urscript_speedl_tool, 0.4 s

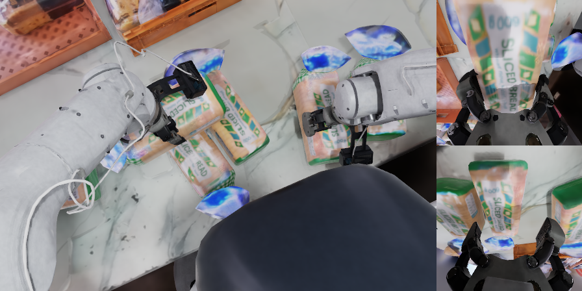R 275 918 213, -1 100 1, -98 0 -18, 119. L -111 807 197, 22 97 12, 50 0 -86, 108. Camera 1072, 0 99 17, 100 0 0

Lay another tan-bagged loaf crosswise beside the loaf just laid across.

speedl(in_tool([0.015, -0.043, 0.006, 0.00, 0.00, 0.00]), a=5) # right
rq_move(0) # right
speedl(in_tool([0.097, -0.039, 0.032, 0.04, 0.07, -0.14]), a=5) # left
rq_move(84) # left
